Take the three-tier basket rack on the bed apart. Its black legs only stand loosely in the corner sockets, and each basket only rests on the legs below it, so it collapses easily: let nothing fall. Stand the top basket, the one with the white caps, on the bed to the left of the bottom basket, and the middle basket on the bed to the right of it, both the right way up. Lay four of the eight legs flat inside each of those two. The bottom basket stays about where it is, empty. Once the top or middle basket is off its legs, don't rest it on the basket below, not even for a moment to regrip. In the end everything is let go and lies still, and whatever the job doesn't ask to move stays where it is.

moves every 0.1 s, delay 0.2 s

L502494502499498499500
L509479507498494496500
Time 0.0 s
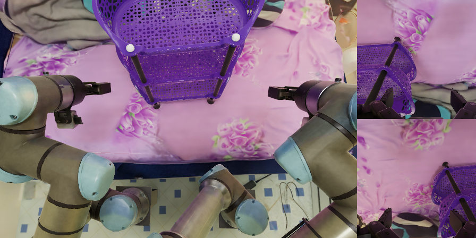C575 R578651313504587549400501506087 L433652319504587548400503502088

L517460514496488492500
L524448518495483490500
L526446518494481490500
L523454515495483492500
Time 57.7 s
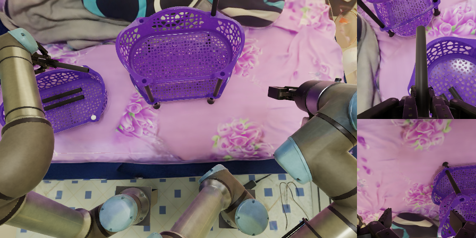C575 R578651313504587549400501506087 L365705363547586519487529405020

L453587433482474491490
L472563446487480493490
L485541463492487496490
L487535468493489496490
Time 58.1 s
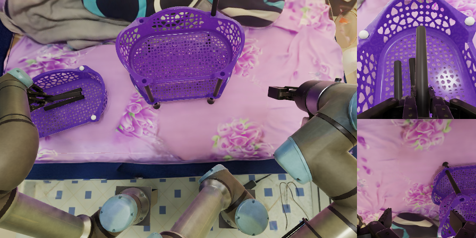C575 R578651313504587549400501506087 L347736341551585517521507402020

L497509493498497499490
hold
hold
hold
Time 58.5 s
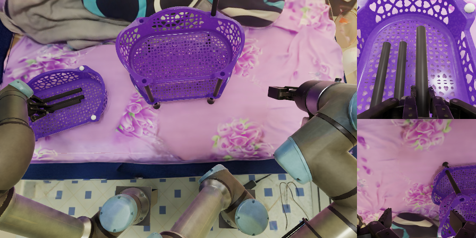C575 R578651313504587549400501506087 L343746332552584517531500405020

hold
L500506499
L500512499
L501517499
L501517500
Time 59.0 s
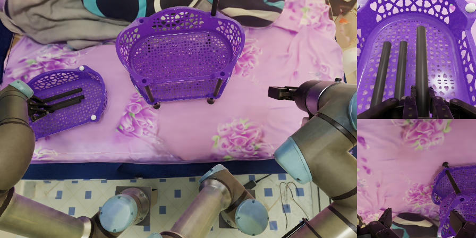C575 R578651313504587549400501506087 L343747332552584517532500405020

L501517500
L500517500
L500517500
L500516500
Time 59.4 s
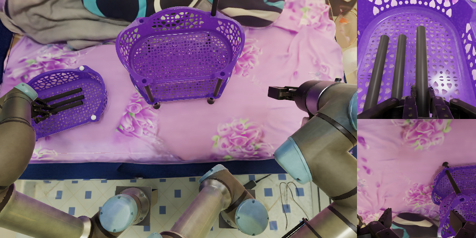C575 R578651313504587549400501506087 L343753332552584517532500405020

L501511500
L501505500
L501501500500501500514
L500501500500501500514
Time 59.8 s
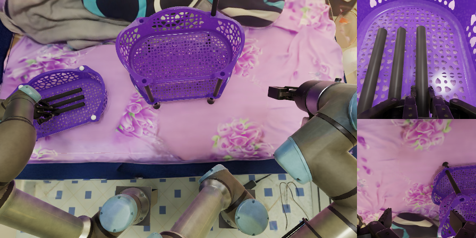C575 R578651313504587549400501506087 L343758332552584517532500405020

L500501500500501500514
L500500500500500500506
hold
hold
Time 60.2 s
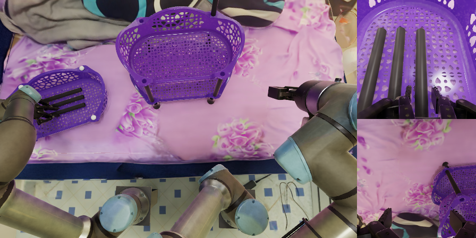C575 R578651313504587549400501506087 L343758332552584517531500405034

L501493500500500500523
L501487500500500500523
L501482500500500500521
L500482501501500500509
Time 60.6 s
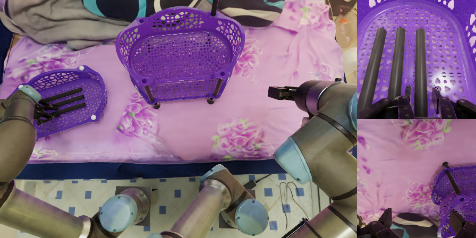C575 R578651313504587549400501506087 L343757332552584517531500405041

L500482501
L499482501
L499481501
L499482501
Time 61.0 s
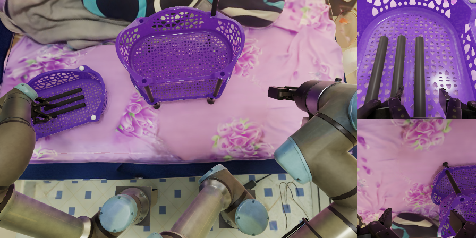C575 R578651313504587549400501506087 L343751332552584517531500405057

L500488500
L500495500
hold
hold
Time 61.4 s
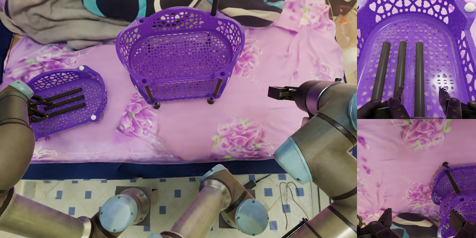C575 R578651313504587549400501506087 L343746332552584517531500405057

hold
L504488515502505504500
L518459553510519512500
L542418601519536523500
L536434580516529518500
L555416588519533521500
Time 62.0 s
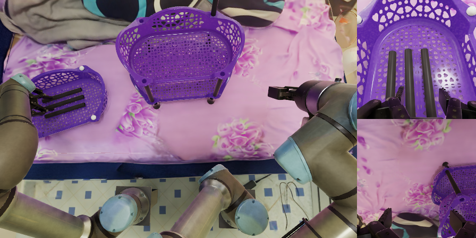C575 R578651313504587549400501506087 L347738343547587516518509402057

L575401590522537522500
L569410580520533519500
L563424555516526515500
L546447534511518510500
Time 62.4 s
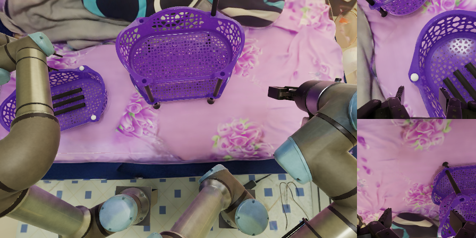C575 R578651313504587549400501506087 L370705377530593523468532411057

L540455529509515509500
L509489506503503502500
hold
hold
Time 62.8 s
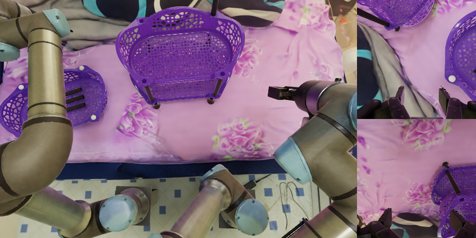C575 R578651313504587549400501506087 L385687389524593529446538425057

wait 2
L504499503501502501500
L515498513503506503500
L534497526508512507500
L554496539512518510500
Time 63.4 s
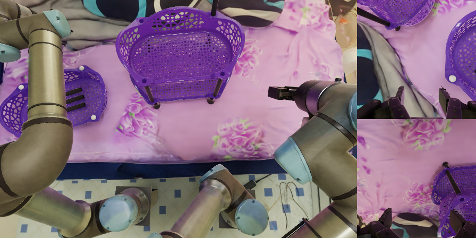C575 R578651313504587549400501506087 L386687390524592530445539426057

L573494547516523513500
L590488551519527514500
L606485550523529515500
L620480545525531516500
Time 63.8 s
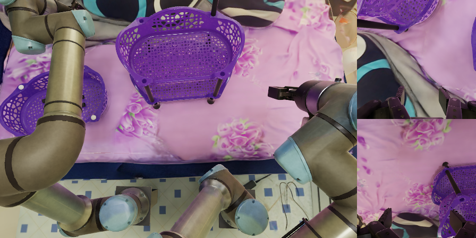C575 R578651313504587549400501506087 L406684404521589540425540448057

L631475536527531516500
L638471525528530515500
L640467512529529513500
L638466499529527511500
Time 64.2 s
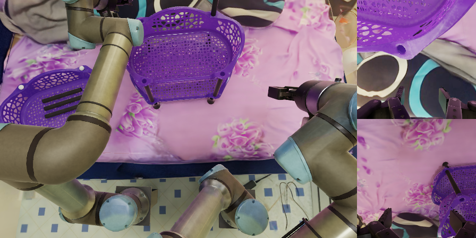C575 R578651313504587549400501506087 L450677420523578559406533493057

L630466487527525509500
L617468478525521507500
L601470473522518505500
L582474472519514504500
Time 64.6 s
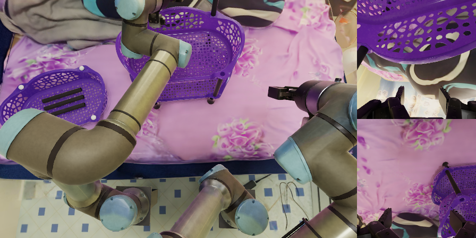C575 R578651313504587549400501506087 L499664419536557573407515534057

L560480476514510502500
L536488484509506502500
L516495493503503501500
L504499498
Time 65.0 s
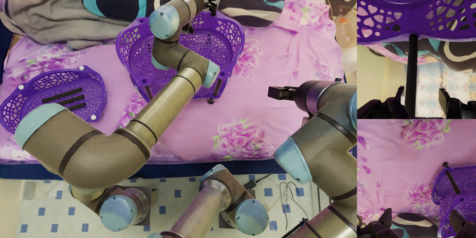C575 R578651313504587549400501506087 L527656410547542578414501551057

hold
hold
hold
hold
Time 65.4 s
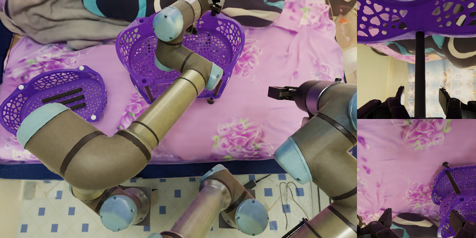C575 R578651313504587549400501506087 L530655409548541577415500553057

L503502505500500500482
L506505510500500500482
L508507514500500500483
L509509514
L509508514
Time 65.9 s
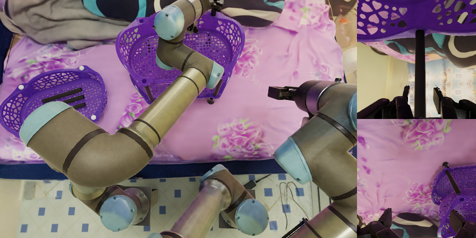C575 R578651313504587549400501506087 L531655411548541577415500553039

L509508514
L508508513
L506507509
L503505505500500500462
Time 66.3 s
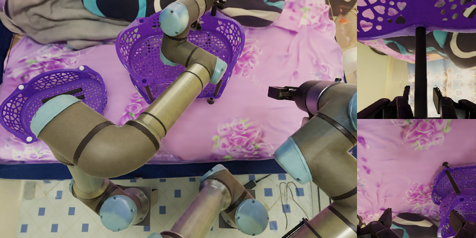C575 R578651313504587549400501506087 L534658415548541578415500553039

L501502502500500500462
L501501501500500500464
L501502501500500500480
L501502500500500500480
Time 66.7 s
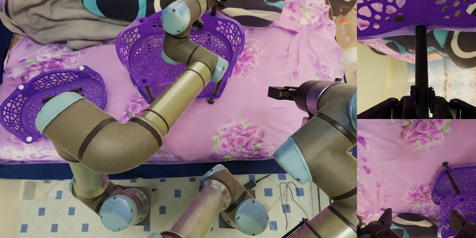C575 R578651313504587549400501506087 L535658417548541578415500553020

L501502500500500500480
L500502500
L500502500
L501502500
hold
L501496500
L501490501
L500484500
L500482500
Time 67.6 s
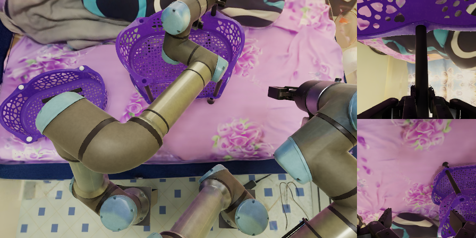C575 R578651313504587549400501506087 L535658417548541578415500553020

L500483500
L501483500
L500483500
L500482500
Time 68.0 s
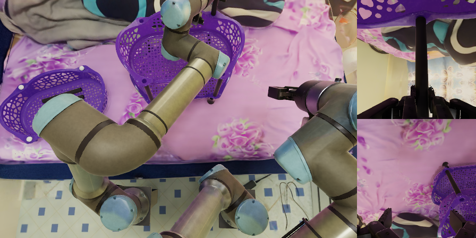C575 R578651313504587549400501506087 L535652417548541578415500553020

L500488500
L500494500
hold
hold
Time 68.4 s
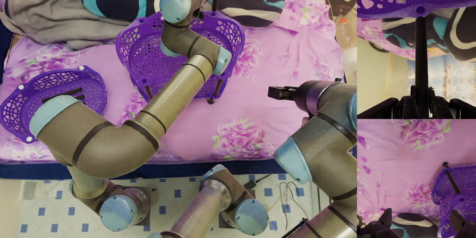C575 R578651313504587549400501506087 L535647417548541578415500553020

hold
L498499502
L492497507498498500490
L482493515495496500490
L472490522492493499490
L461487527490492499490
L452484528488490498490
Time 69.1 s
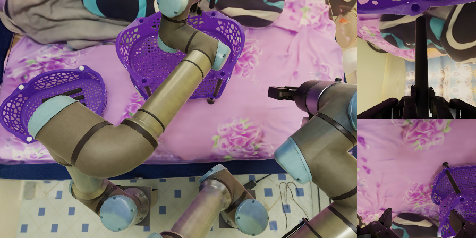C575 R578651313504587549400501506087 L531645420546543578413502550020

L443481528486489498490
L435478525485487497490
L428476520484486497490
L423475514484485496490
